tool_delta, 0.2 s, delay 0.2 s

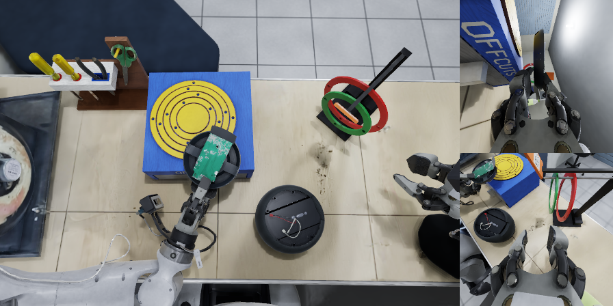R 342 522 115, -62 50 61, 70 -1 72, 41. L -55 610 106, 37 -18 91, -6 -98 -17, 17. Camera 753, 0 96 28, 100 0 0

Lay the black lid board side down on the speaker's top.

R500500500500500500499 L501513499496500500483
